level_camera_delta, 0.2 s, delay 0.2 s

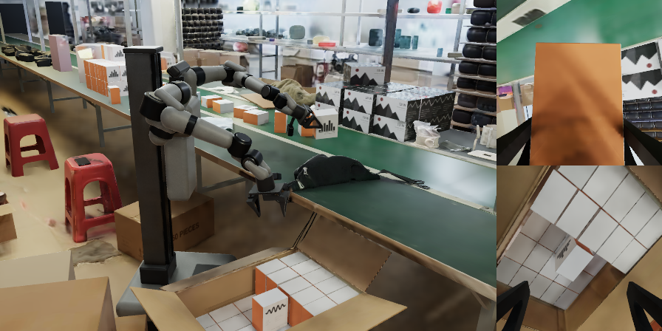R 75 627 1272, 20 98 2, 93 -18 -33, 83. L 303 477 1851, 85 49 19, -12 -18 98, 62. Camera 1092, 0 34 94, 100 0 0

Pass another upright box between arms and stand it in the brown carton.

R500458528500483496502 L482487471505513498460
